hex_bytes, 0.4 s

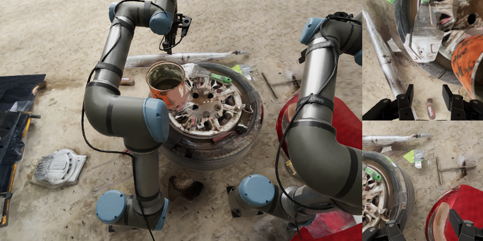R 507 632 655, -17 93 33, 98 14 13, 76. L -63 700 826, 1 99 12, -28 11 -95, 54. Camera 1053, -2 86 51, 100 2 0

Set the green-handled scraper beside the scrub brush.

800800800800800800214D1880081C7DA82C8B0621
